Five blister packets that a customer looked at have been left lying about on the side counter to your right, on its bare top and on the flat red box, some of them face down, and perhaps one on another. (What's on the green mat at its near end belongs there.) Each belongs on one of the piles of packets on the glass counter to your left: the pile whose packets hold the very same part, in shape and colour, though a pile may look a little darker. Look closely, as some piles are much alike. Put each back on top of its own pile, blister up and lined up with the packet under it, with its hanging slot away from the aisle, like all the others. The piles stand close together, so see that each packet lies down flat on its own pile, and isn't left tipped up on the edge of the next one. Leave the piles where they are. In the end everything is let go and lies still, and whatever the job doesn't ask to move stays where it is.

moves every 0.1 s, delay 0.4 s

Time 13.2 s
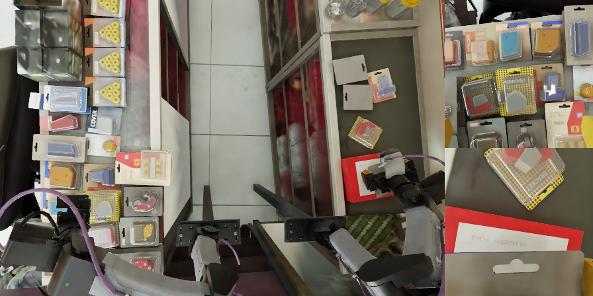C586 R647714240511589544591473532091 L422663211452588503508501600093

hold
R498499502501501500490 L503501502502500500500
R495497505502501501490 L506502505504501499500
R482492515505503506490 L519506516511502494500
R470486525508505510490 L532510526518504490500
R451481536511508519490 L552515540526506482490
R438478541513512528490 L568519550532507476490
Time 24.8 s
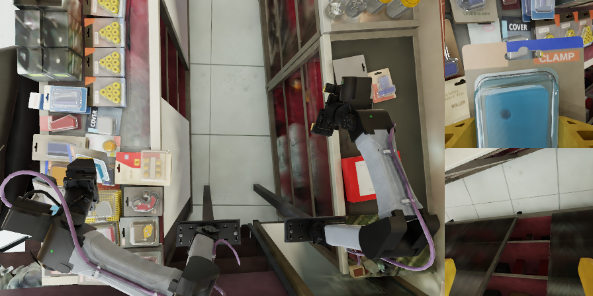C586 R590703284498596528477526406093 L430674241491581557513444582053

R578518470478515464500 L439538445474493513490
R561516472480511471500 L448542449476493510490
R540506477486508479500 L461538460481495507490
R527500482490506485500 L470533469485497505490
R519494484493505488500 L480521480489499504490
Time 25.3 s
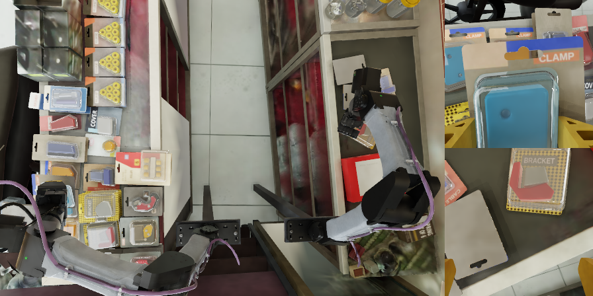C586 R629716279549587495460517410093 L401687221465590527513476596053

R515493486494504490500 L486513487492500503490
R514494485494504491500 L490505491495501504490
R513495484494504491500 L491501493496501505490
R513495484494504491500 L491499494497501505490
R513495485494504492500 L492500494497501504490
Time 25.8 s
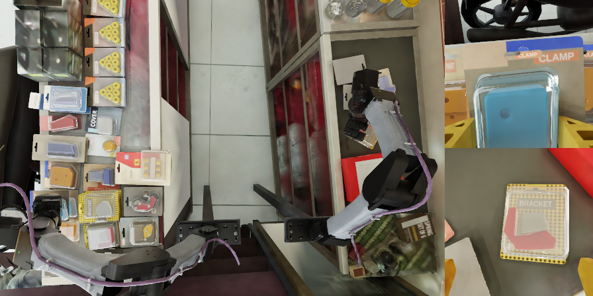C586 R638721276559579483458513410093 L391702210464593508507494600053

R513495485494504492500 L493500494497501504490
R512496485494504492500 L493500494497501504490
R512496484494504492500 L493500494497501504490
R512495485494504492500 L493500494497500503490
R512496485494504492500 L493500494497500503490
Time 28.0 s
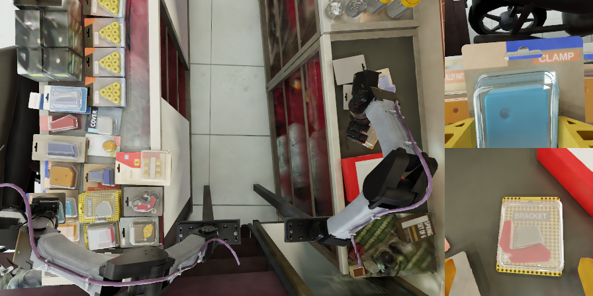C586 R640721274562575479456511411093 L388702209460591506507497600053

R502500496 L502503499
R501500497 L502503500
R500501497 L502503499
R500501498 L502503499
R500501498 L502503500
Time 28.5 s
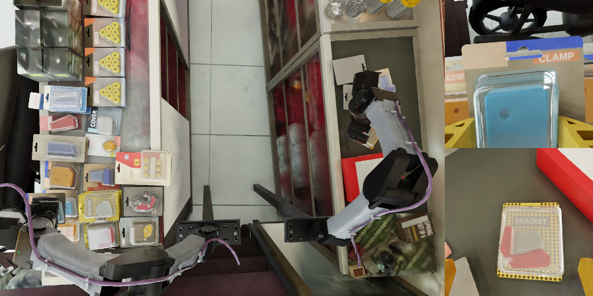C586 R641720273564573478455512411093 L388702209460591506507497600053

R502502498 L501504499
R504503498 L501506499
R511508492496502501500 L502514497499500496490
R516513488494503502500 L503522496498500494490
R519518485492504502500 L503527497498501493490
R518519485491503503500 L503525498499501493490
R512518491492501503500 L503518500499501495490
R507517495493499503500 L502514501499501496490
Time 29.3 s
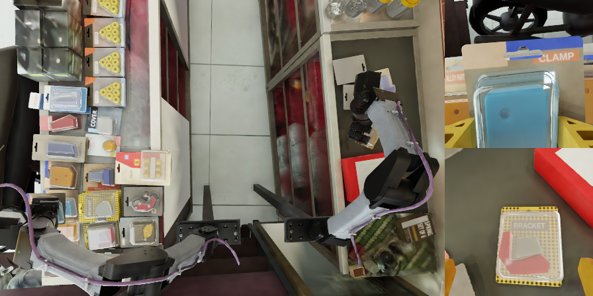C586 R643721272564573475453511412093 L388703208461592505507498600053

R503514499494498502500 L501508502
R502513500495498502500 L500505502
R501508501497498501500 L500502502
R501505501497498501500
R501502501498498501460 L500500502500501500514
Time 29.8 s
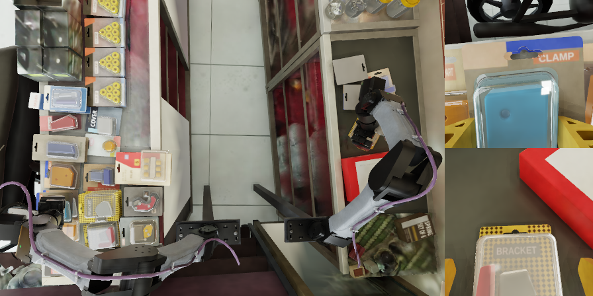C586 R649728266560572465448502415093 L389712208468595503508499600053

R501501501498498501460 L500500502500501500513
R501501501499498501472 L500500502500501500511
R501501501499498501476
R501501501499498501476 L501501502
R501501501499499501476 L501501501
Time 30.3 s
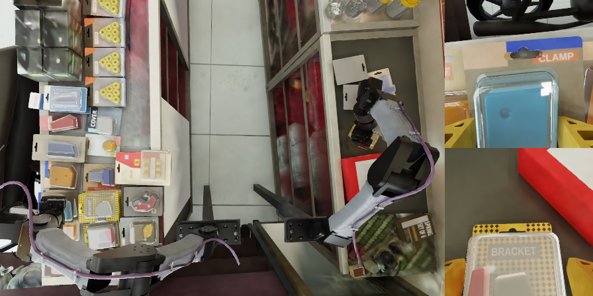C586 R649731266560571463448499415072 L389713208468595503508499600059

R501493503501499501490 L501498501
R501486505503498500490 L501496502
R501478505505498499490 L500487502501500502500
R501471505506498499490 L500477502501500505500
R501464504508498499490 L502462502501500507500
R500460502509498498490 L505447502502500510500
R499466499507498499490 L516432503501499510527
R499474498505498499490 L529425504500498508527
R499483498503498500490 L549427505499498503515
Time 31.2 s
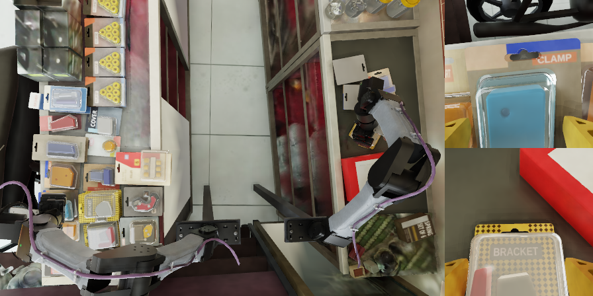C586 R650729266560572465448502415070 L389713208467594503508499600065

R499488498 L564432509
R500488499 L574436510500498498500
R500488500 L578439508500497498500
R500488500 L573449503500497499500
R500488500 L566458500499497499500
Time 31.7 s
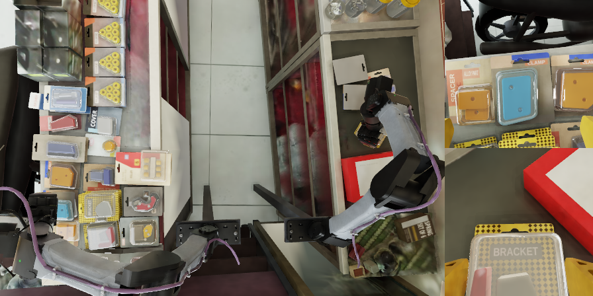C586 R650721267561573469448508415070 L393689208454589504508500600092

R499488500 L550474497499497498500
R499488500 L537487495499497497500
R500489501 L525495495499497496500
R500491501 L519498496500497497500
R500493501 L516497498500498497500
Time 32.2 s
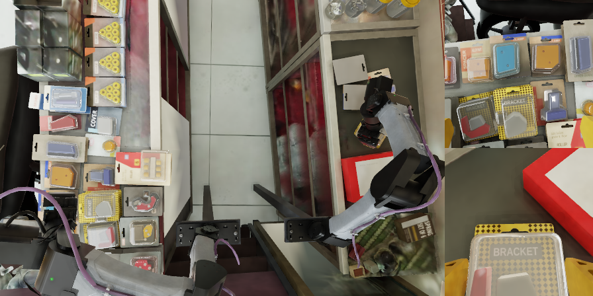C586 R650721266561573469448507415070 L414665212449586506510500599092

R500493501 L515497498
R500493501 L514496499
R500493501 L514496499
R500493501 L513495499
R500493501 L513495499
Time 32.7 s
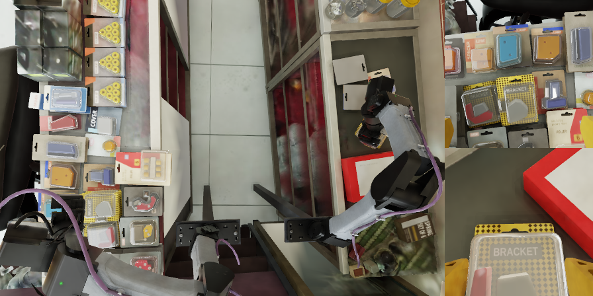C586 R650720266562573470449508414070 L418664211451587504509501600092

R500495501 L513495499
R499498501 L513495499
L513495499
L513495499
L513495499
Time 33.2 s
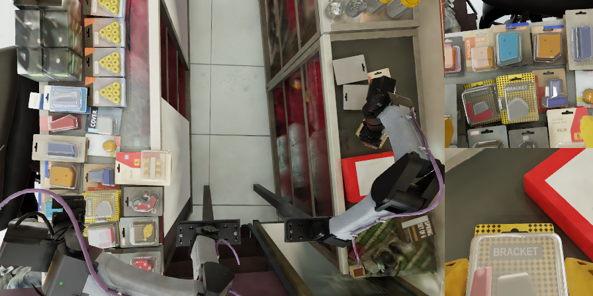C586 R650719266562573471449509414070 L419664211451587504509501600092

L513495499
L511495499
L508496499
L505498499
L505498500
L504498500
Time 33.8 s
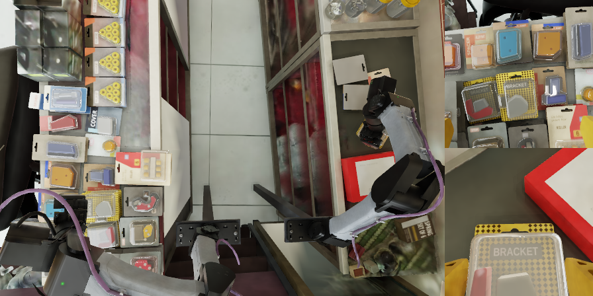C586 R650718266562573471450509414070 L420664211452588504509501600092

L504498500
L503498499
L503498499
L503498499
L503498499
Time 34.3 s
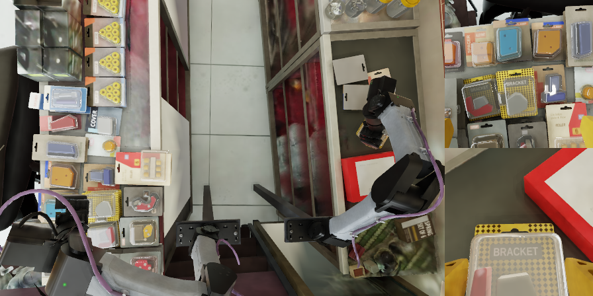C586 R650718266562573471450509414070 L421663211452588503508501600092

L503498499
L503498499
L502500500
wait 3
R497499502500499501490
R494497505500497501490
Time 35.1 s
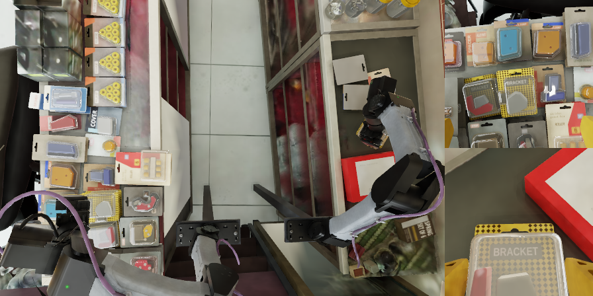C586 R650718266562573471450509414070 L422663210451587504508500600092

R481490514501490503490
R468483523501484505490
R448475536501474507490
R435471543501468509490
R427470545501464509490
R425468546501462509490
R423468544502462507490
R422469543503461506490
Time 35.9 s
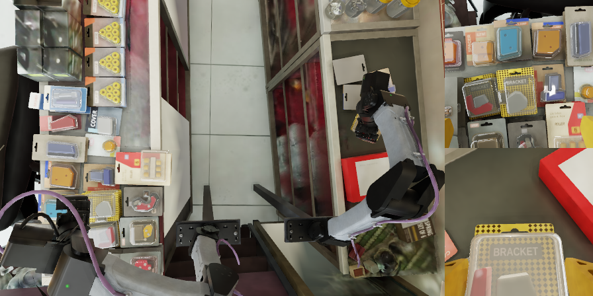C586 R640713273563576484465509407070 L422663210452587503508500600092

R419471540503462505490
R416471540504462504490
R413471539506462503490
R411472536507462503490
R410474531507463502490
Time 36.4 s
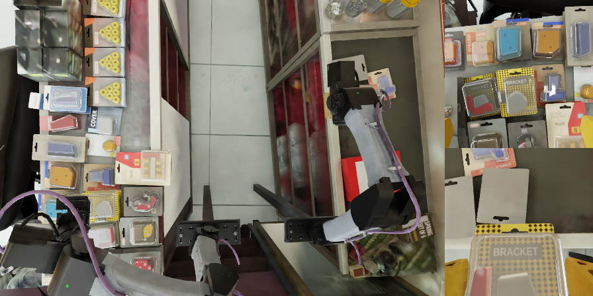C586 R610703289556581515512509401070 L422663210452587503508500600092

R408475529507464502490
R406477525508464502490
R403483522507464501490
R402492516506465500490
R400497513506465499490
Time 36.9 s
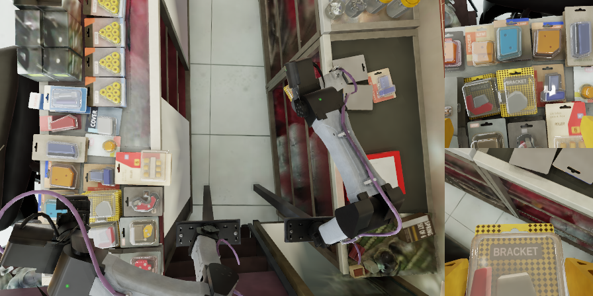C586 R577693299540582541557513419070 L422663210452587503508500600092

R399500508506466499490
R398500505507466500490
R397501501508466500490
R397502497509466500490
R397506491510467500490
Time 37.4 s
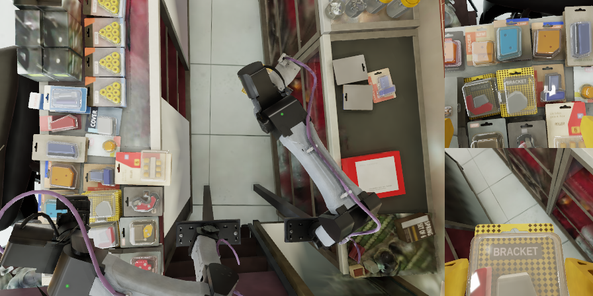C586 R542685303517578560587517453070 L422663210452587503508500600092

R396508488510467500490
R397512483510467501490
R397514480510467501490
R401519475511467501490
R402522472511468501490
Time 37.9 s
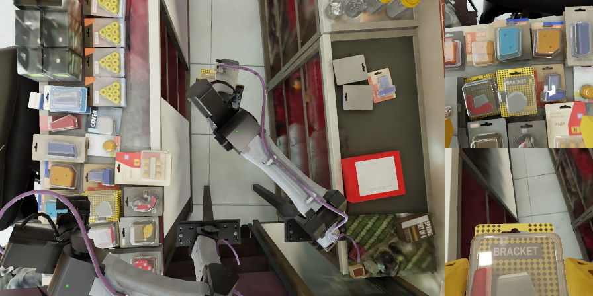C586 R507684299493574567599514494070 L422663210452588503508500600092

R409529470510469501490
R415533471510471501490
R433535478508477501490
R447533485506482502490
R464523495505488503490
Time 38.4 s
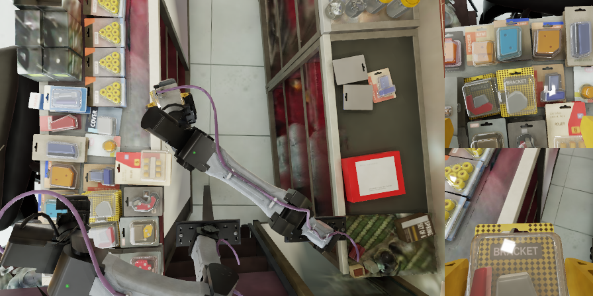C586 R473691288470569566594508534070 L422663210452588503508500600092

R473514501504493505490
R478505504503496507490
R479502504503497508490
R480503503502497507490
R481504503502497507490
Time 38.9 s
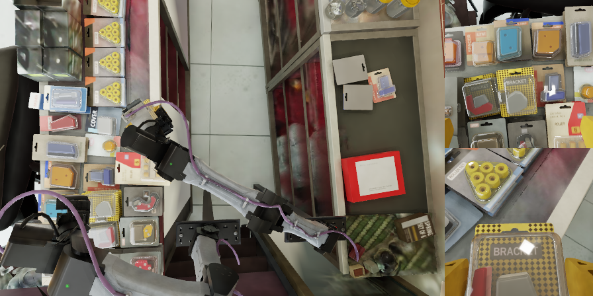C586 R456704279460570560583500556070 L422663210452588503508500600092

R481504503502497507490
R481505503502497506490
R481505502502497506490
R482505503502497507490
R483508502501497506490
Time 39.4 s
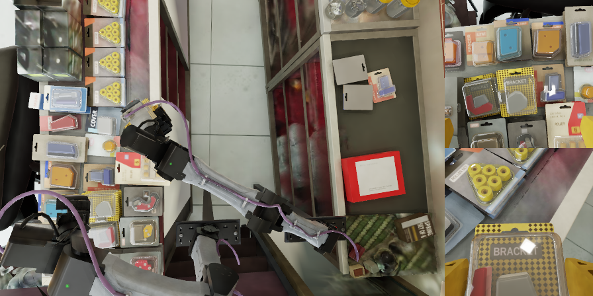C586 R456703280459569560583499556070 L422663210452588503508500600092

R483508502501497506490
R483508502501498506490
R484508502501498506490
R484508502501498506490
R484508502501498505490
R484508502501498505490
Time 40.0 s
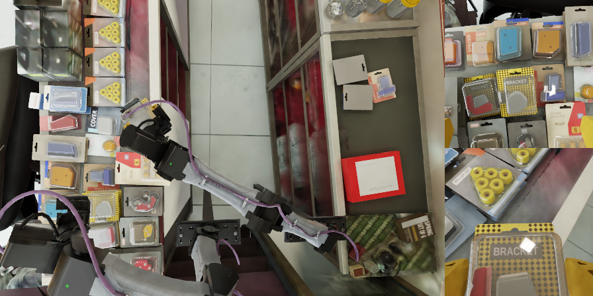C586 R455703280459568560582500557070 L422663210452588503508500600092

R484508502501498506490
R484509502501498505490
R484509502501498505490
R484509502501498505490
R484509502501498505490
R484509502501498505490
R486508501501498505490
R489504500501498504490
R492498500501498504490
R493496500501499503490
R495497500
R496498499
R496498499
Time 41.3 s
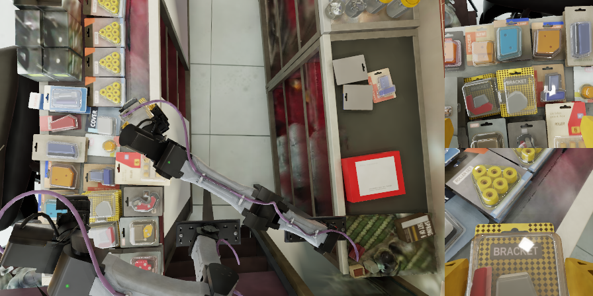C586 R453706280456567560582502558070 L422663210452588503508500600092

R496498499
R498502499
R500506500500500499490
R499516499499500498490
R498524498498500497490
R498527498498500497490
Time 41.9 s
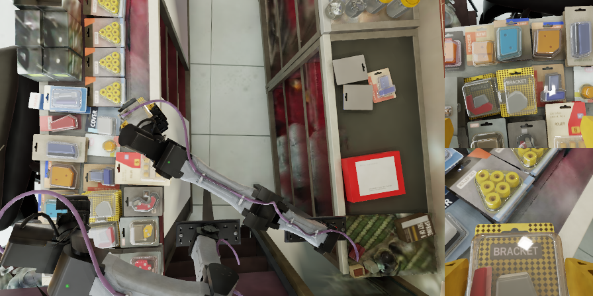C586 R452705281455566560582502558070 L422663210452588503508500600092

R499525498498500497490
R499515498
R498506498
R498501498
R498499498
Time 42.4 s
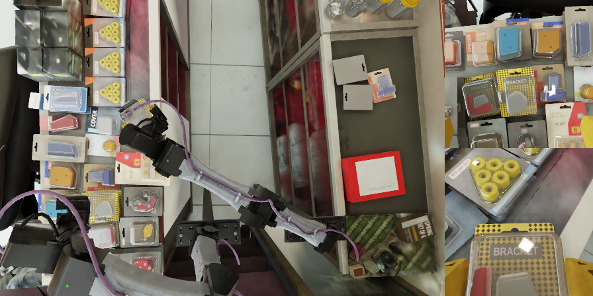C586 R452710281456567560582502558070 L422663210452588503508500600092

R498499498500500500518
R498500498500500500518
R498500498500500500516
R500504497
R501506497
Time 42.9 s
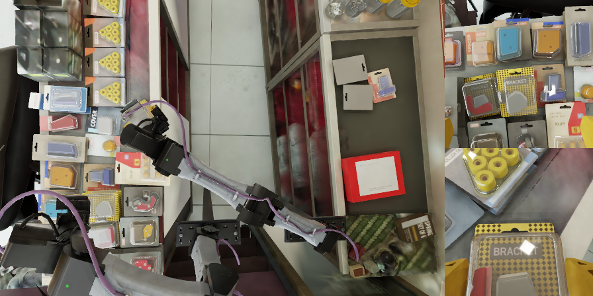C586 R452714281458569559582501558071 L422663210452588503508500600092

R501506497
R501506497
R501506497
R501506497
R501506497
R501504497 L499500503500502500500
R501501496 L499501506499505500500
R502492495500500500500 L497503519496517500500
R502482494500499501500 L496505531493528500500
R508470497500501502500 L496509549490544501500
R513457499500502504500 L495509561489555502500
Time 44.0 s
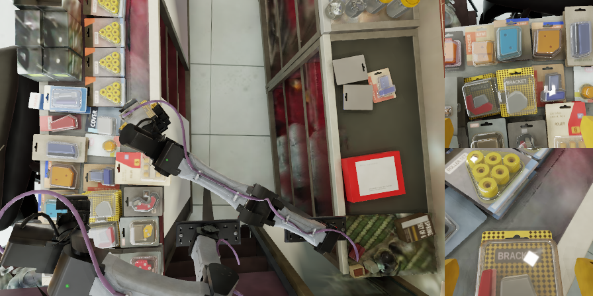C586 R451712281457568559582501558087 L422663211452588503508500600092

R528450512499508506500 L498508571489562504500
R540447526497514508500 L500507576490566506500
R557456542495521508506 L506507578492568508500
R573470556493526508506 L511508577493569508500
R586484557491529505500 L518514575494569507500
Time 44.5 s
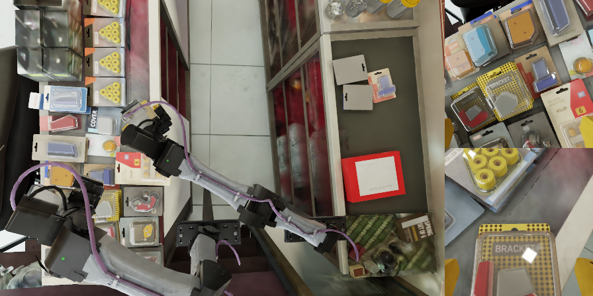C586 R453712280458569559582500558087 L424670224460591510547511587092

R589490551491529504500 L522518574494570507500
R588488541491528503500 L528525570495570505500
R588486533492527503500 L532529567496570504500
R591485527493527502500 L535535560497567501500
R596486524493527501500 L537539554497565499500
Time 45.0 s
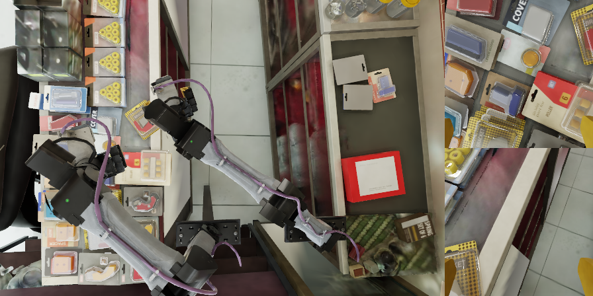C586 R476704296470571563593508535092 L432680249475594522595520523092

R599489519492528500500 L531536542499554498500
R601491515492528499500 L525532533500544497500
R603493508492528498500 L514518523503529497500
R603494502492528498500 L507508517504519497500
R604494496492528498500 L502499514506511498500
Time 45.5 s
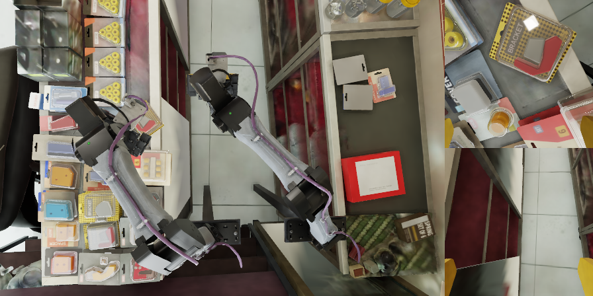C586 R510704311488576563599513502092 L447698269497598519582513444092

R604494492493529498500 L500494513506507499500
R604495486493530498500 L501494512506505499500
R603496482493530498500 L501494511506504498500
R603497476493531499500 L501494511506504498500
R602498472493532499500 L501494511505504498500
